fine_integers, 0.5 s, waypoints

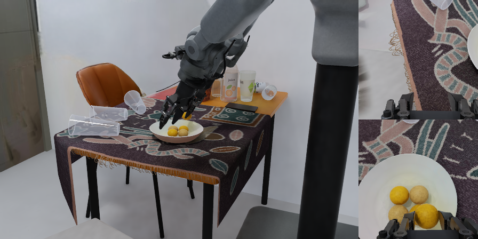R 481 51 79, 45 18 -88, 37 -93 0, 37. L 433 321 132, 49 -16 -86, -30 -95 1, 55. Camera -13 1267 493, 38 -87 -31, -92 -40 0
48126,5086,7904,-29005,-5553,-7462,3703,43327,32091,13242,29107,-4471,8088,5468

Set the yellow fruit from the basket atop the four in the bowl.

49349,7516,6662,-29010,-5603,-7461,3091,43353,32086,13249,29104,-4481,8065,5508
